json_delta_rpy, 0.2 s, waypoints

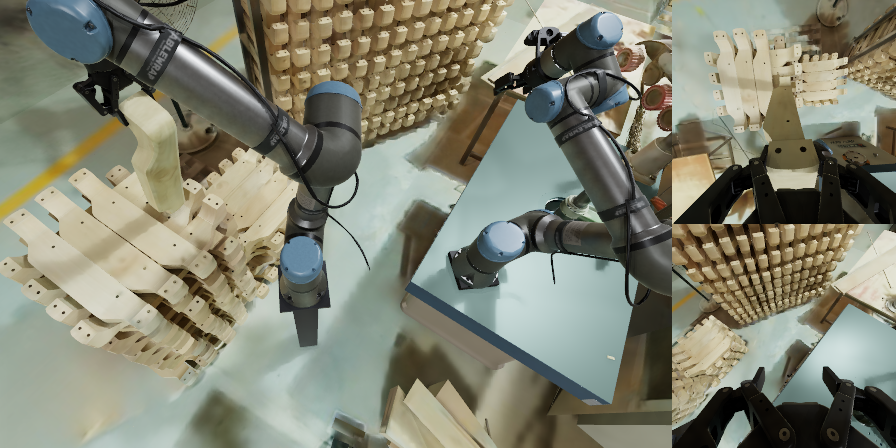R 373 -350 441, 49 1 -87, 0 -100 -1, 88. L 178 588 598, 0 -1 -100, 72 -70 0, 63. Camera -395 294 1096, 49 -11 -86, -12 -99 5

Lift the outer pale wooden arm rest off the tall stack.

{"left": {"position": {"x": 0.4, "y": -1.5, "z": 40.0}, "rotation": {"roll": 0.0, "pitch": 0.2, "yaw": -1.2}, "grip": 0.26}}
